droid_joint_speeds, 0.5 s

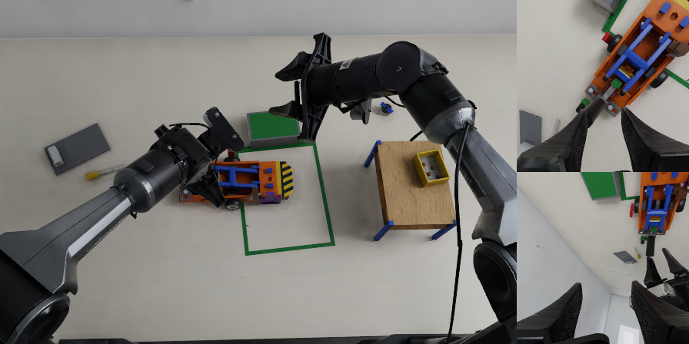R joints 19 103 -89 41 53 97, 401 -44 260, 32 66 -68, -95 20 -26, 54. L joints -37 104 -70 15 52 5, 330 111 129, 33 7 -94, -72 -62 -30, 37. Camera 3 3 850, 41 -1 -91, -2 -100 0

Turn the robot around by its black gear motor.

[0.00, 0.00, 0.00, 0.00, 0.00, 0.00, 0.46, 0.12, -0.04, 0.01, -0.13, 0.02, -0.47, 0.62]
